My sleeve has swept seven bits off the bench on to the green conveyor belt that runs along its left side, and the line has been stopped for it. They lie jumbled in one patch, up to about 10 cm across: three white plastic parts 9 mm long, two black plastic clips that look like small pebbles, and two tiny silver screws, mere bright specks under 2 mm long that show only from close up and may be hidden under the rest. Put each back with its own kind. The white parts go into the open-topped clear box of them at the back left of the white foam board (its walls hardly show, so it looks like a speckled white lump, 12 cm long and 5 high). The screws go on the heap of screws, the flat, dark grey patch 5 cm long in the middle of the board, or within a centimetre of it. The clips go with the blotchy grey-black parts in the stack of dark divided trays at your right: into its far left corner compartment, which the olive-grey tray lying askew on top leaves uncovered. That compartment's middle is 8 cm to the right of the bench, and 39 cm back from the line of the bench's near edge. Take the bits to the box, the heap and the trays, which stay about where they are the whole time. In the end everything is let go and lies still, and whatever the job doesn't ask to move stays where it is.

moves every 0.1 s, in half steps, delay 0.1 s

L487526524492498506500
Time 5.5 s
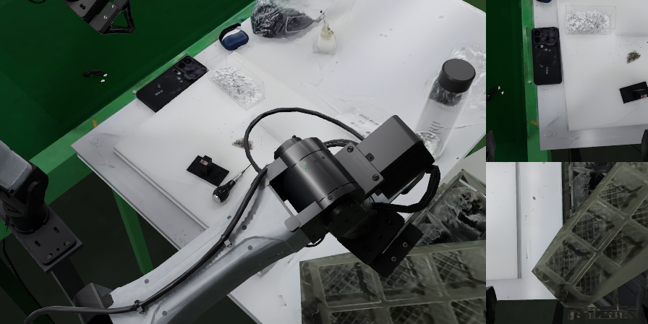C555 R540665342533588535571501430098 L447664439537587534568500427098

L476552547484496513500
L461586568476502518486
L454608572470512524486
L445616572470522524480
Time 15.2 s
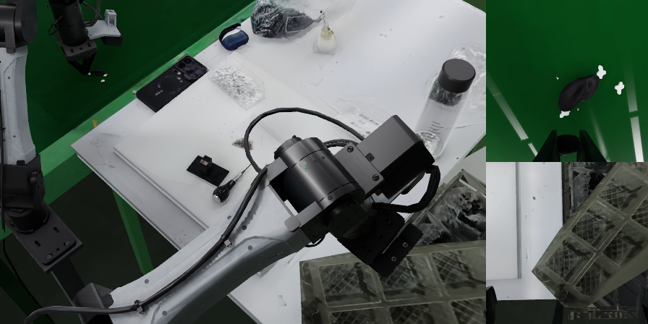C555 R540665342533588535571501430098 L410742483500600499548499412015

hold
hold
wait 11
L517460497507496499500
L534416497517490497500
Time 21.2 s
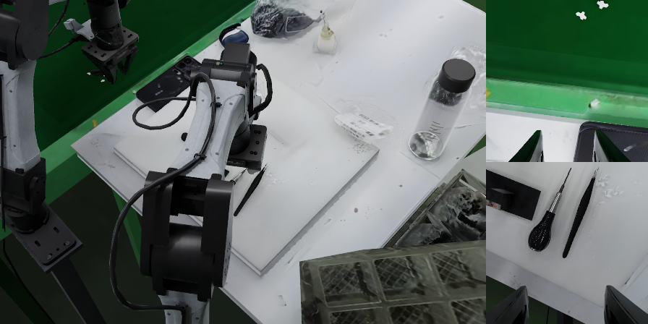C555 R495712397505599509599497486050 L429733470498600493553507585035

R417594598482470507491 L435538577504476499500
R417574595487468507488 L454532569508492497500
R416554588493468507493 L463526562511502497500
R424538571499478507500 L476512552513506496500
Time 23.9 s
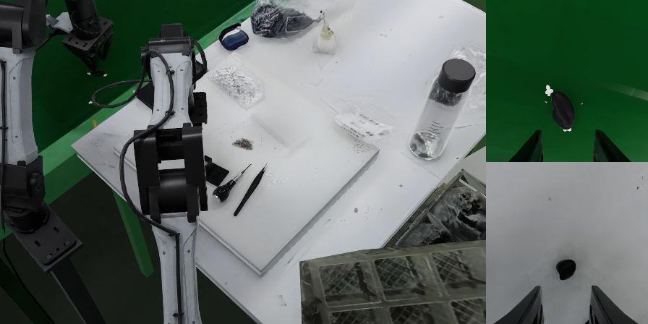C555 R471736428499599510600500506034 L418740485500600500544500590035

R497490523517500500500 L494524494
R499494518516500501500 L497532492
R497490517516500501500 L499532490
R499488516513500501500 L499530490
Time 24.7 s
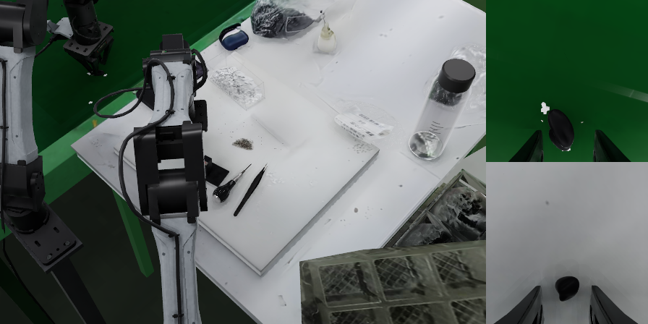C555 R471739430499599514600500506034 L417745486500600500544500590035

R500504511508500500500 L497518489
R500506511508500500500 L497518489
R500508511508500500500 L497518489
R500510511507500501500 L497518489
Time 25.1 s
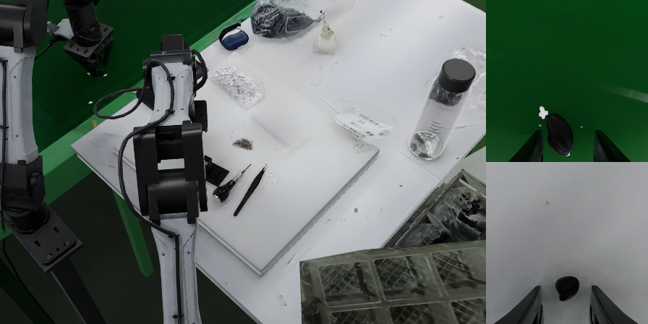C555 R471739430499599514600500506034 L417746486500600500544500590035

R500510511506500500500 L499516487
R500510511506500500500 L499514487
R499510510506500500500 L499512487
R500510511506500500500 L499512487
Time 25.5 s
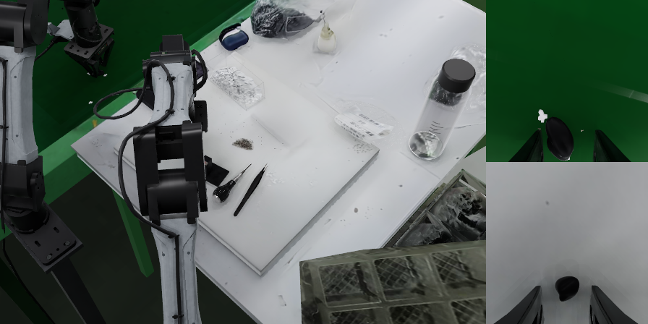C555 R471739430499599514600500506034 L417747485500600500544500590035

R500510511506500500500 L499512487
R500510511506500500500 L499508490
R500510511506500500500 L500506494
R500510511506500500500 L499506496
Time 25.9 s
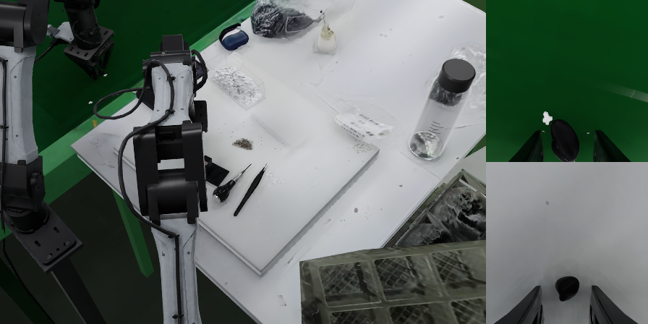C555 R471739430499599515600500506034 L417747485500600500545500589034

R500510511506500500500 L499506496
R500510511506500500495 L499506496499500499495
R499510510506500500495 L500506494499500499495
R499510510506500500494 L499504493497500500494
R499512504503500500494 L499504493497500500494
R500512503503500500494 L499506493497500500494
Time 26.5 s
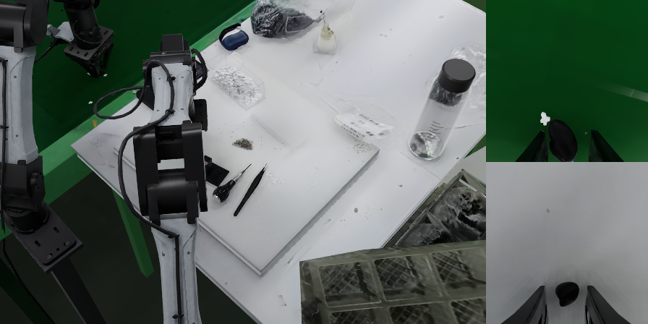C555 R471738431499599517600500506026 L417747485501600500545500589026

R500510500500500500494 L499504493497500500494
R500512497500500500494 L499504493497500500494
R500512497500500500494 L499504493497500500494
R501510496499500499494 L500504494497500500494
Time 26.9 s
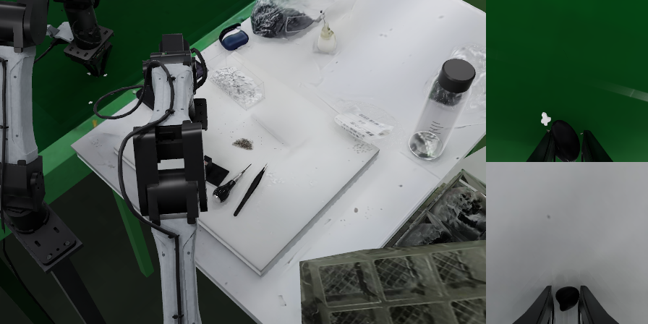C555 R471738432499598519600500506017 L417747485501600500545500589018

R500510494497500500494 L500504494497500500494
R501512493497500500494 L500504494499500501494
R501512493497500500495 L500504494499500501495
R501510493496500499495 L500504494499500501495
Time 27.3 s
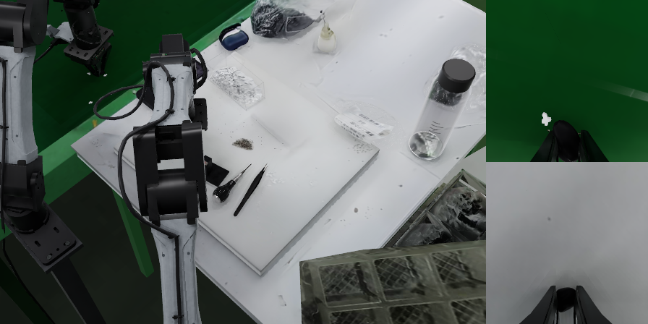C555 R471739432499598519600500506014 L417747485501600500545500589017

R501510493496500499495 L500504494497500500507
R501496493496500499507 L500492494
R501480493 L500478494
R501468493 L500468494
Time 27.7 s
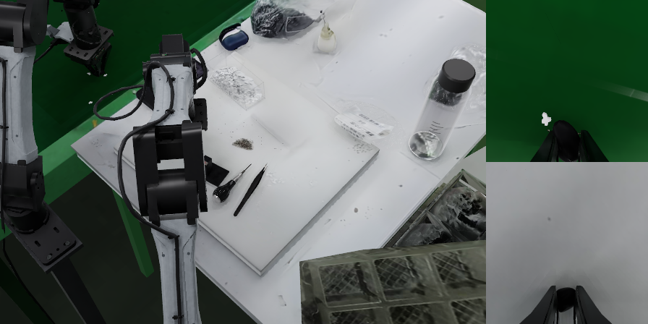C555 R471738432499598519600500506014 L417747485501600500545500589017

R501458496 L500458494
R500462500 L501458499
R500472500 L501460507
R501482499 L503462514506500500500
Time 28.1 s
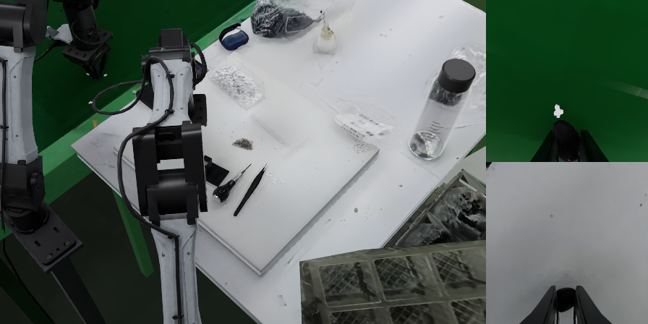C555 R471735432499598518600500506014 L417747482500600495545504589017

R501486499 L503462517508500500500
R501486501 L503462520510500499500
R501486504 L503464520510500499500
R503488503 L501466518510500499500
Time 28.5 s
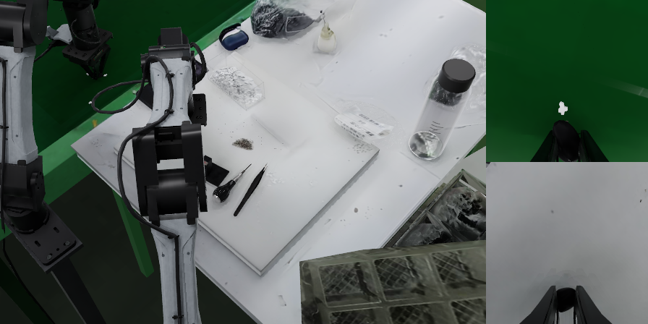C555 R470734431499598517600500506014 L417746482500600495545504589017

R501492501 L501470516508500500500
L501478510506500500500
L501490504
hold
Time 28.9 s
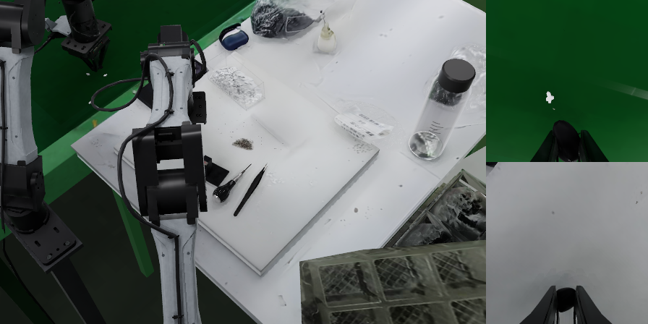C555 R470733431499598517600500506014 L417742485501600499545500589017

L500504497
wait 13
L500510503
L501514507
L501518510
L501524513
L503528514
L503526514
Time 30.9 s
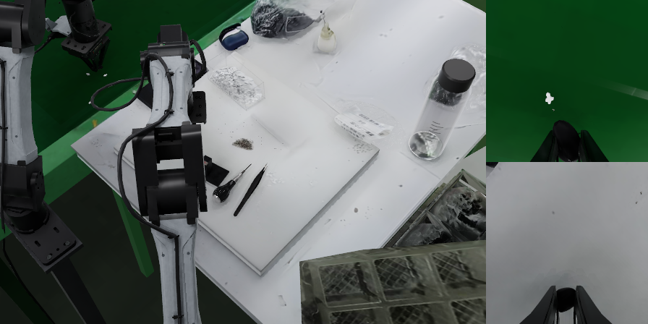C555 R470733431499598517600500506014 L417744484500600498545502589017

L503522514
L501518513
L501518513
L501518510
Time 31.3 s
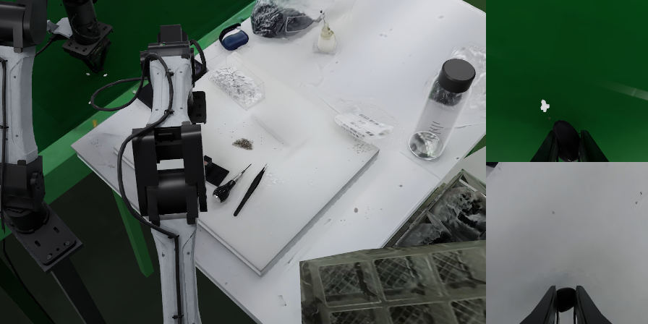C555 R470733431499598517600500506014 L417744485501600499545501589017

L500518508
L501516507500500500514
L500516506500500500510
L500514506500500500505
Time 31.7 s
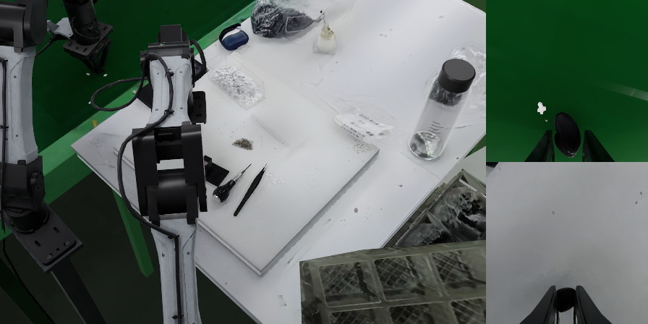C555 R470733431499598517600500506014 L417745486501600499545500589028

L500514506
L500514503
L500508503
L501502504
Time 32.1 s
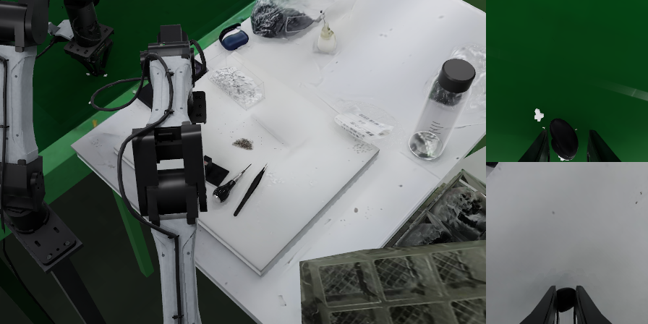C555 R470733431499598517600500506014 L417747486500600498545501589027

L501498504
L500498503
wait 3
L501496496
L500494492
L499494490
L499496490
L499496490500500500495
L499494490500500500495
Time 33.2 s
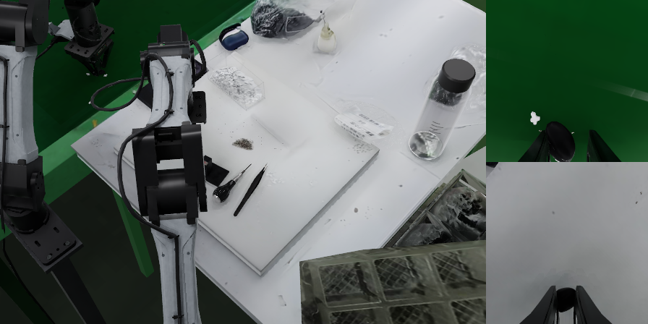C555 R470733431499598517600500506014 L417747486501600499545501589025

L499494490500500500494
L499494490500500500494
L499492493500500500494
L499492493499500501494
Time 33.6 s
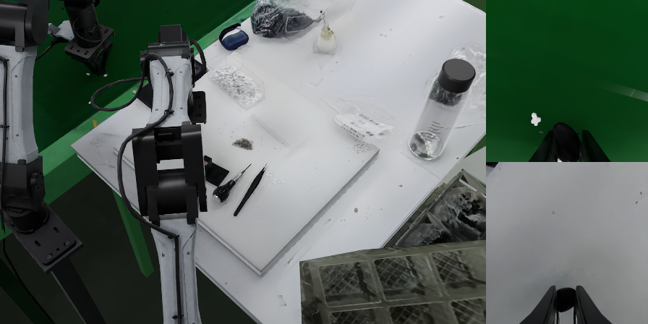C555 R470733431499598517600500506014 L417747486501600499545500589017

L499492496500500500494
L499492496500500500495
L500494497500500500495
L500484500500500500507
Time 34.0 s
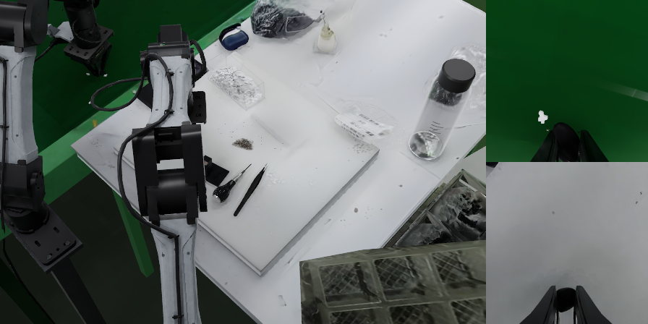C555 R470733431499598517600500506014 L417747485500600499545501589017

L501476501
L500470503
L501468507
L501474513
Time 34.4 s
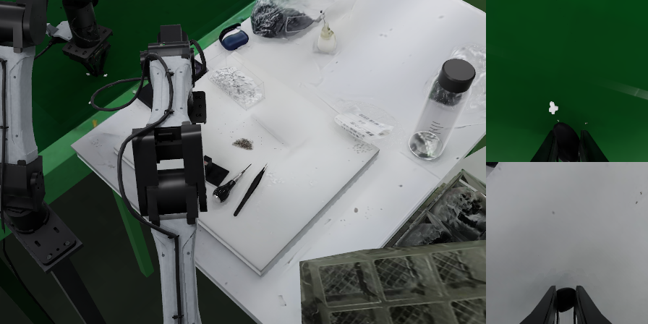C555 R470733431499598517600500506014 L417744483500600497545502589017

L501482513
L501488510
L501490510
L501490513
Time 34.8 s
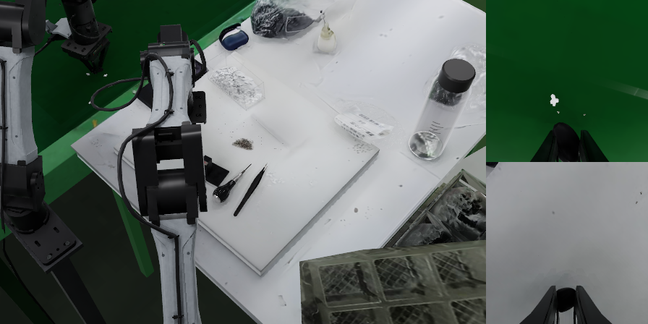C555 R470733431499598517600500506014 L417743484500600497545502589017

L501492513
L501494510
hold
hold
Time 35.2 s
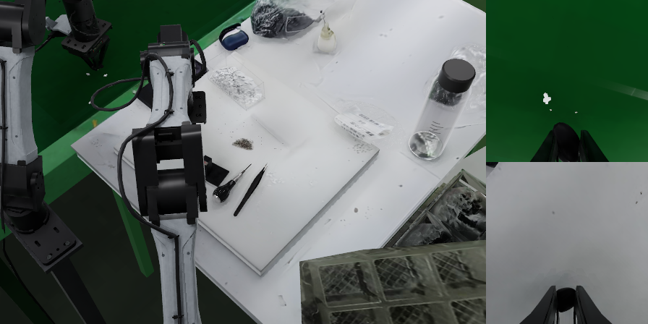C555 R470733431499598517600500506014 L417742485500600499545501589017

hold
R520454500508504500500 L516458499507508499500
R537406500517510500500 L533416496516518499500
R572372487520518497500 L558386470517536497500
R602344474523526497500 L576380443513552499500
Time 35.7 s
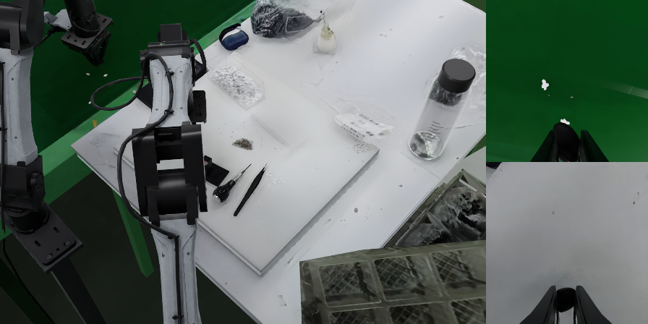C555 R474725431499598522600500503014 L423728484502600508553492584017

R638360457520534494500 L590420403500564503500
R658396443513536490500 L594466374487570507500
R664452431506536489500 L597512357482572510500
R664488431503534489500 L600530357482572510500
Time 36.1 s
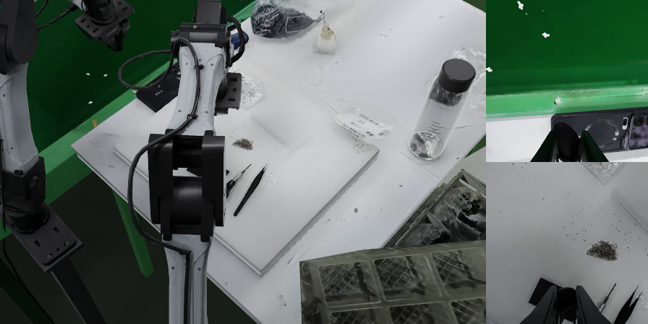C555 R497712422506596526599498484014 L440719467503600506579494560017

R662504436504532490500 L597536362486570509500
R664498446510530487500 L598534369490570507500
R664488451514526486500 L593536378490566507500
R664482451515524484500 L590540386492564506500
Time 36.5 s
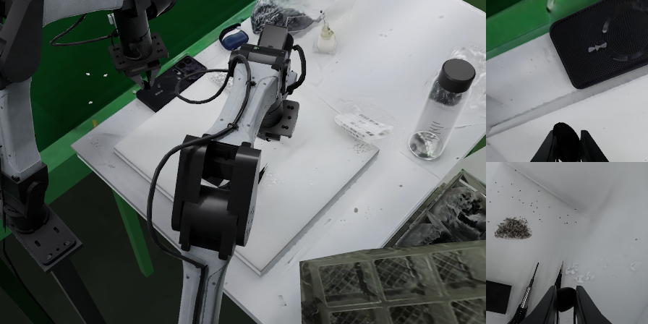C555 R523717412513597522594495466014 L457723444500600500596500526017

R662480450515524484500 L577550405494550506500
R661484448514524486500 L563564419496538504500
R660488447513524487500 L544574445497520503500
R657492447513524487500 L532582465499506501500
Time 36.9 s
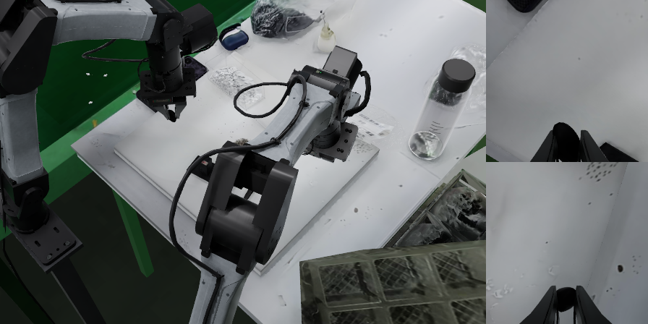C555 R549717402520595523586494450014 L468728431499600499600501505017

R655502448510522487500 L520574483
R657512453508522489500 L516562493499496499500
R658518457508522491500 L510544499
R657518456508522491500 L506536497
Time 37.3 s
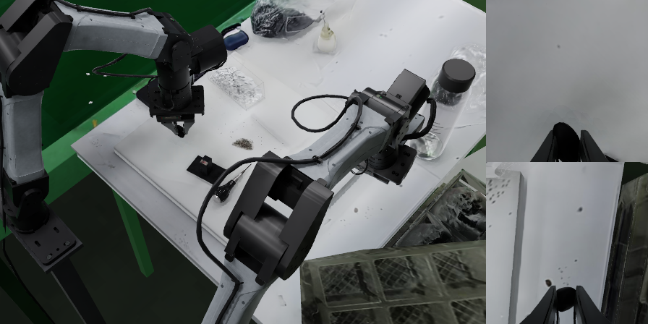C555 R570719394527594522578492438014 L470733431501600500600499506017

R650502457510522490500 L501532493
R641484463513520487500 L497532492
R617482473514514486500 L496532490496498504500
R596492477514510489500 L494532489494498506500
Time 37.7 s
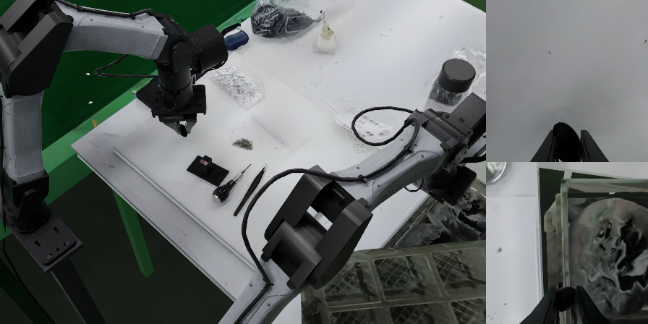C555 R594719387536591523568491427014 L471733431502600501600498506017

R566516484510502493500 L494528489496498504500
R554530494508498491500 L499516493
R538530501507496493500 L500506497
R530524504506494491500
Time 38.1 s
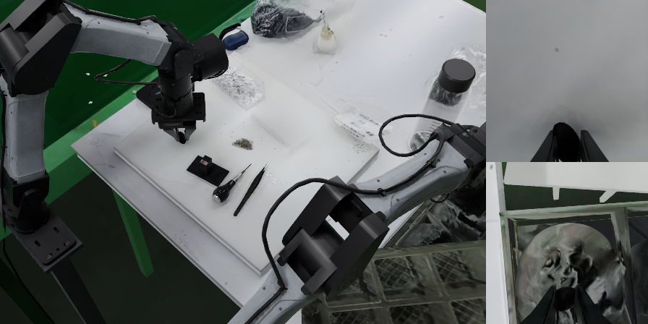C555 R602722385538589524566492425014 L470737430499600499600501507017

R520516503506496494500
R516514499504496496500
R513512496503498497514 L499500499499502501514
R513510496501498499513 L499500499499502501512
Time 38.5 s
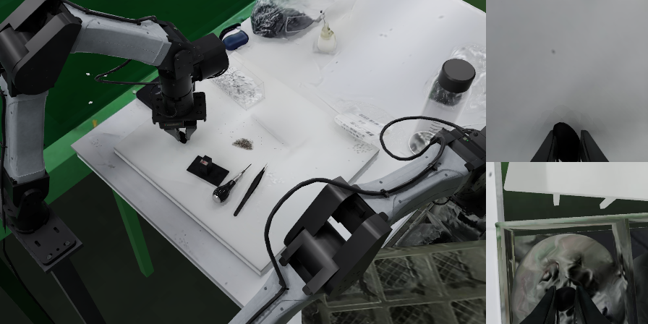C555 R603723386539588526567492426019 L470737430500600500600500507021

R511510494501498499508 L499498499499502501507
R511510494
R510506496
R506506497
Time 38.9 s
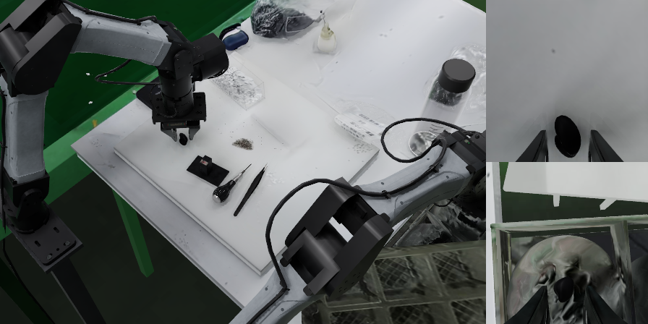C555 R604723385540588527567492426027 L470737430500600499600501507029

R501506499
R499506501
L503498503
L504498501
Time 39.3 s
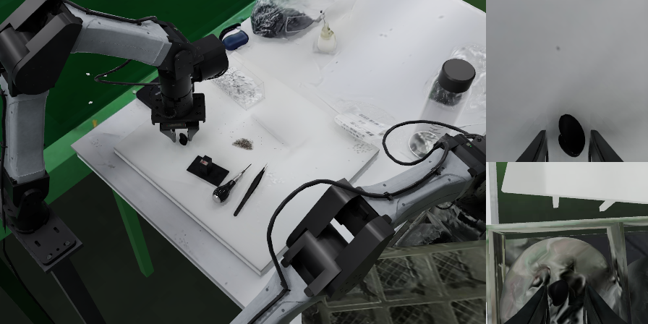C555 R605724385540588527568492427027 L470737429499600499600501506029

L506498503
L503498503
hold
hold
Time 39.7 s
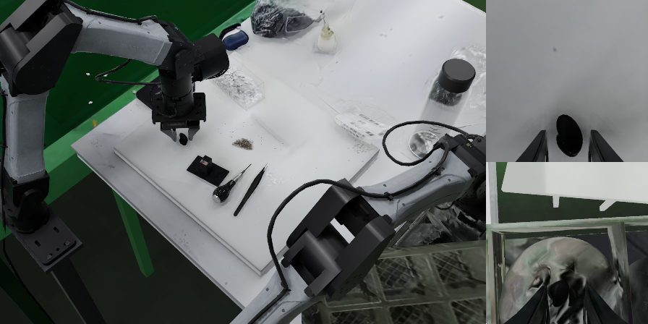C555 R605724385540588527568492427027 L470737430499600499600501506029

hold
R490470507499496499500 L500474506503498497500
R482442513500492497500 L499450510503496494500
R456392524500484494500 L487430521503494494500
R436348530501478493500 L473416530503494497500
R397358544500472494500 L446428551500500500500
